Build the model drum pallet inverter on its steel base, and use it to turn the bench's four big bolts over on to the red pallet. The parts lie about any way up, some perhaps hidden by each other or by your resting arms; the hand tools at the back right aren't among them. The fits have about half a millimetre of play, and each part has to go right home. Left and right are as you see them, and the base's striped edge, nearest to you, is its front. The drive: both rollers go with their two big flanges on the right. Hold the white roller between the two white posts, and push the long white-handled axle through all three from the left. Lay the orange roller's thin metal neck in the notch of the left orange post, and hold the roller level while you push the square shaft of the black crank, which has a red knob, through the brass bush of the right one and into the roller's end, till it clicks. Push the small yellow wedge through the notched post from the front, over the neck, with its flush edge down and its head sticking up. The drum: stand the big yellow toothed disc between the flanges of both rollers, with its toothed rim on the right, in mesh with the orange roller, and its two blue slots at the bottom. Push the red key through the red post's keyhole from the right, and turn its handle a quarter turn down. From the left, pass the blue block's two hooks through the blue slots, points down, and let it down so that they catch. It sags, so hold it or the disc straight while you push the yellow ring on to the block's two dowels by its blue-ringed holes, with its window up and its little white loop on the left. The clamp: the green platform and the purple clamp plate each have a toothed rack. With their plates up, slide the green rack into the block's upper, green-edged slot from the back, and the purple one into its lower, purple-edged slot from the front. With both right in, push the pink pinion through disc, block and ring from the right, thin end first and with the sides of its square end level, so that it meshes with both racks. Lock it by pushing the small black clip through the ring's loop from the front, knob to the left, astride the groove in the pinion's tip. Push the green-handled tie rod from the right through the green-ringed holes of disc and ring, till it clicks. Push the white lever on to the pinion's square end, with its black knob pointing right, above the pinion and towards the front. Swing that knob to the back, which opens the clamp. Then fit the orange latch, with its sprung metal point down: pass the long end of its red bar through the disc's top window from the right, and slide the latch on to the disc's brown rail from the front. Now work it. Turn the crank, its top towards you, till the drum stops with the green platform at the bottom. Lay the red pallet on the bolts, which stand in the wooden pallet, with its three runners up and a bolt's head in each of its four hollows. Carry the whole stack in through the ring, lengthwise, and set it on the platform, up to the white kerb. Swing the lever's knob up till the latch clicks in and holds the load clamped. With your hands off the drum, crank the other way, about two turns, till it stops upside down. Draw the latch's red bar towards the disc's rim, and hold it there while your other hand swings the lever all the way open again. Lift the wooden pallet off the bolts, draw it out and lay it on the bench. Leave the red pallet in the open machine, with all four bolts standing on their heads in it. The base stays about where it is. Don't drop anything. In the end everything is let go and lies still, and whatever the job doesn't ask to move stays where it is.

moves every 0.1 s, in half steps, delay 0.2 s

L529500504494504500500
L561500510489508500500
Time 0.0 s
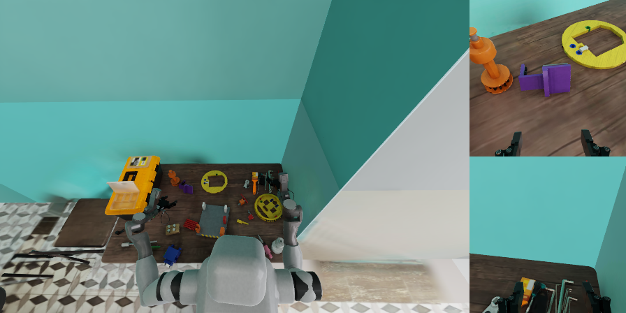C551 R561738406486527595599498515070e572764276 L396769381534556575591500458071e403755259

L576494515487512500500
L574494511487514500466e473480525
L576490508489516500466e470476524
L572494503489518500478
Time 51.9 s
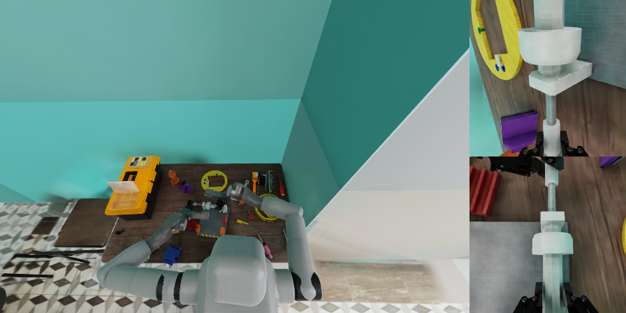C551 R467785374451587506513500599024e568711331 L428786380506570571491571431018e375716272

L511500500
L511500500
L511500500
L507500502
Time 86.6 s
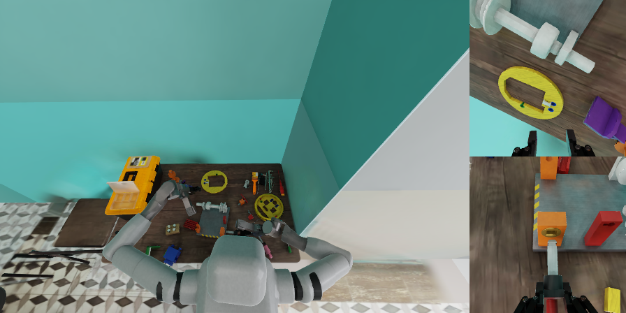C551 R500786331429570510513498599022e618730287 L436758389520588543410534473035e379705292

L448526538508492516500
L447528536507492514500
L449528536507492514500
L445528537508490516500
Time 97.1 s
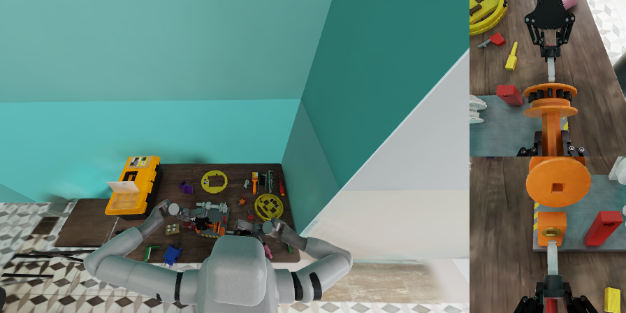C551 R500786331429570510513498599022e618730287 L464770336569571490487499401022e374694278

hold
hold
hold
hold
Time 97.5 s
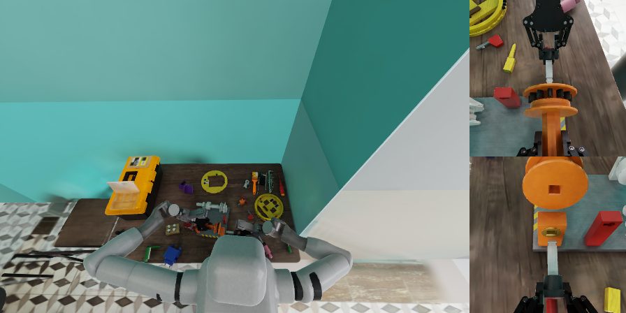C551 R500786331429570510513498599022e618730287 L464770335570571490487499401022e374694278

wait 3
L494500502502500499490
L490502502504500500490
L492506501
L497506499
L499506498
L500506500
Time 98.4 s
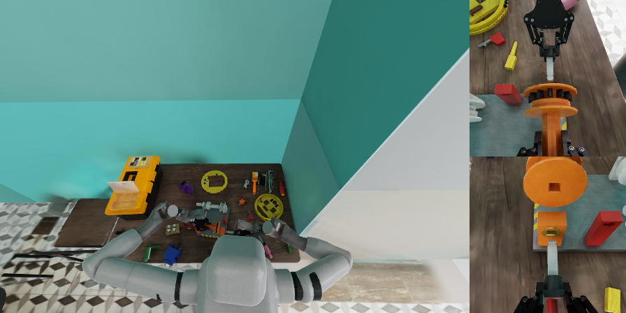C551 R500786331429570510513498599022e618730287 L463770336570571491487501401022e373694277

L500508500
L500508500
L500506500
L501506502
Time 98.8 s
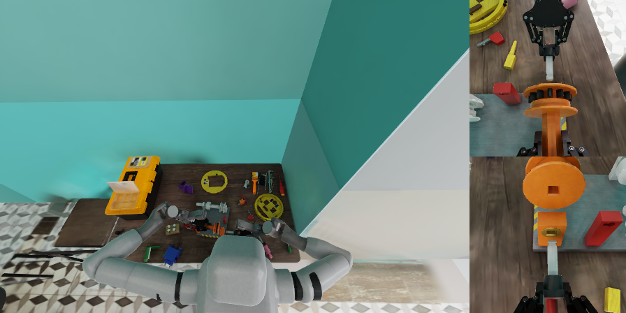C551 R500786331429570510513498599022e618730287 L463772335570571492488501401022e373695277

L501508502
L502508499
L502506499
L502506499
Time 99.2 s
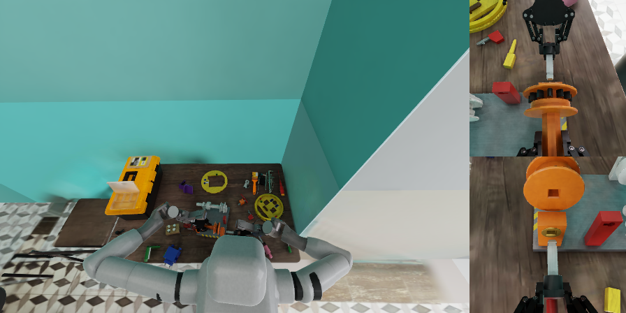C551 R500786331429570510513498599022e618730287 L463773336570571492488501401022e374695277

L503510501
L503514501
L502514499
L502510499
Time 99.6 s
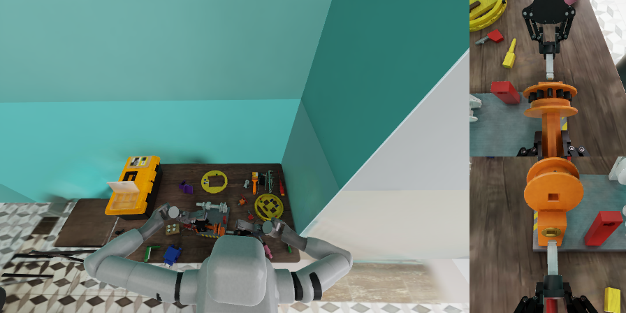C551 R500786331429570510513498599022e618730287 L463774336570571492488501401022e374695278

L502508499
L500506500
L500506500
L500506500
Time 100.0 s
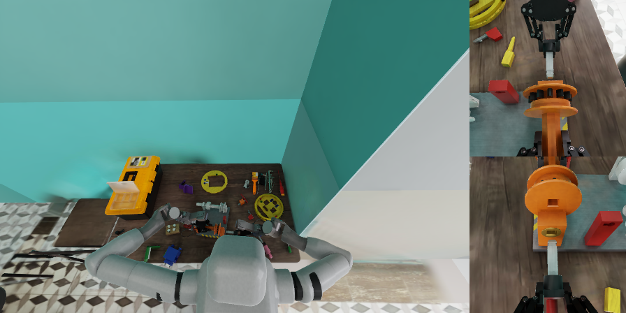C551 R500786331429570510513498599022e618730287 L463776335570571492488500401022e374695279

L500508500
L500508500
L502506499
L502506499
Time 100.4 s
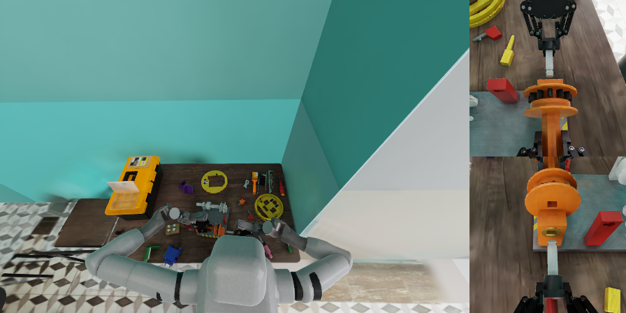C551 R500786331429570510513498599022e618730287 L463777335570571492488501401022e374695279

L500508500
L500508500
L501508502
L499510503
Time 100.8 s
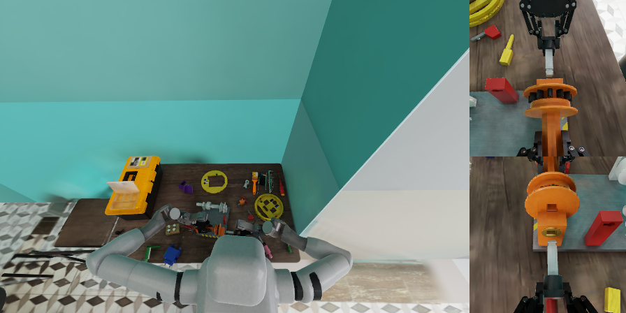C551 R500786331429570510513498599022e618730287 L464778335570571492488501401022e374695280

L498514501
L500514500
L500516500
L499518498
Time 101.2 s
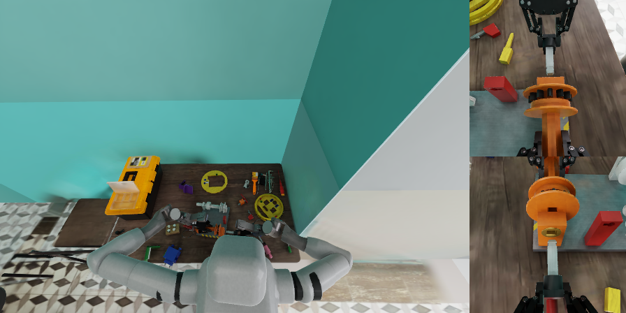C551 R500786331429570510513498599022e618730287 L464780336570571492488501401022e375696281

L499516498
L500514500
L500514500
L499510498
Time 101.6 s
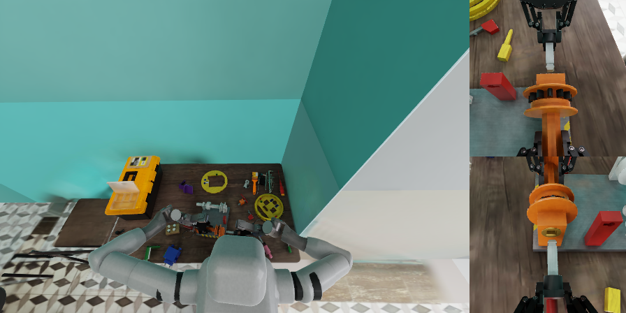C551 R500786331429570510513498599022e618730287 L464783336570571492488501401022e375696282

L499504498
hold
hold
hold
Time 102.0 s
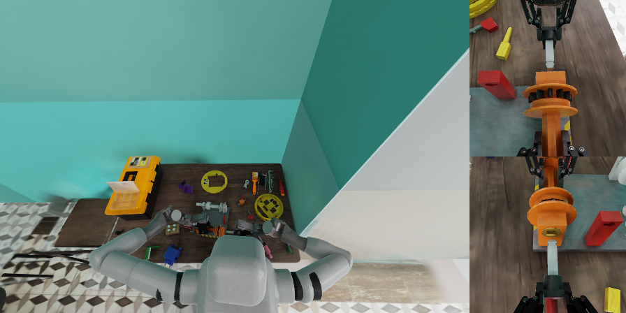C551 R500786331429570510513498599022e618730287 L464784336570571492487501401022e375696283

L499502498500504500490
hold
hold
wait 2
R494500500
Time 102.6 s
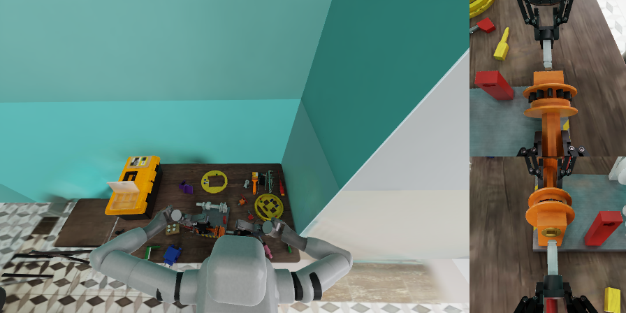C551 R500786331429570510513498599022e617730287 L464784335570571490486501401022e375696283

R487500500497500499490
R485498499
R488498502
R492500503
R492500503
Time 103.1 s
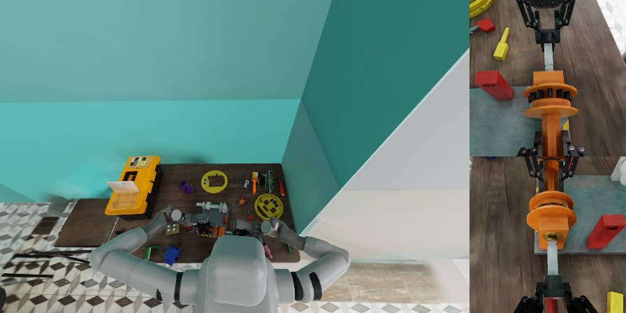C551 R498786331429570510513500599022e616731288 L464784335570571490486501401022e375696283

R492500503
R492500503
R494500502
R494500502
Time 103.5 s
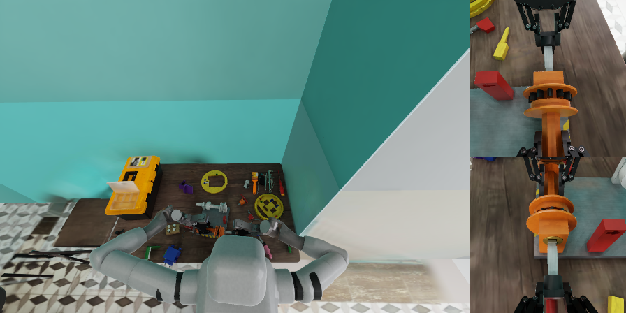C551 R497786331429570509513500599022e615732289 L464784335570571490486501401022e375696283

R494500502
R494500502
R492500501
R487500500
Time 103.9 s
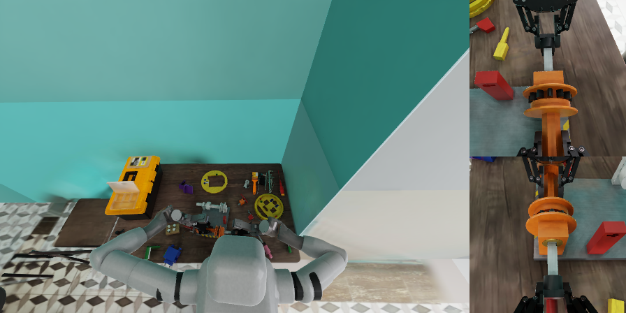C551 R496786331430570510513500599022e614733290 L464784335570571490486501401022e375696283

R484500502
R485500501
R485500501
R485500501
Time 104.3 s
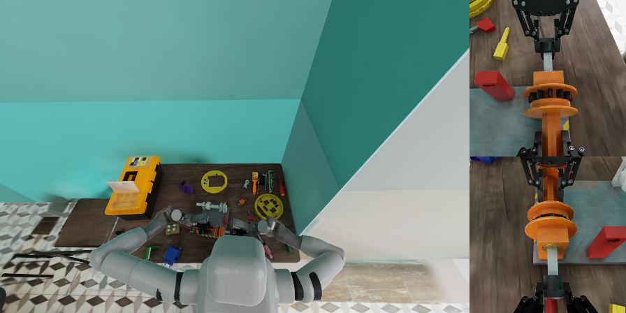C551 R493786331430570510513500599022e613734291 L464784335570571490486501401022e375696283

R487500500
R492500501
R494500500
R494500500
